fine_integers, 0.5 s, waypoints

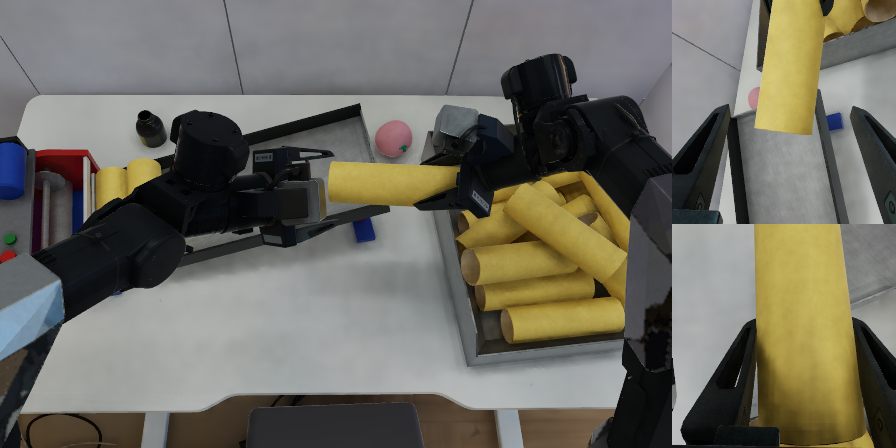R 374 -131 245, 15 73 -67, 98 -20 0, 55. L 344 0 285, 41 -79 -45, -81 -8 -58, 78. Camera -7 3 863, 47 -2 -88, -2 -100 1
37393,-13062,24532,-19166,-15694,-8574,5480,34393,10,28538,15558,-19789,15165,7829

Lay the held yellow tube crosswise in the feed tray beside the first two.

37249,-11565,24621,-17537,-17550,-8721,4140,34605,-1064,27541,15239,-20084,14976,7774
